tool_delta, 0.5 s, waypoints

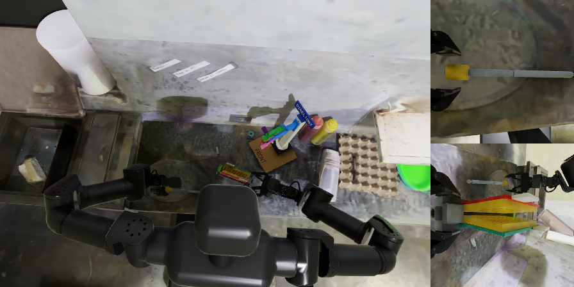R 166 1140 239, -83 43 37, 34 -13 93, 48. L -224 1260 223, 22 97 -1, -9 1 -100, 48. Camera 1284, 1 94 34, 100 -1 0

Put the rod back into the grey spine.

R500500500500500500455 L503501510499500501452
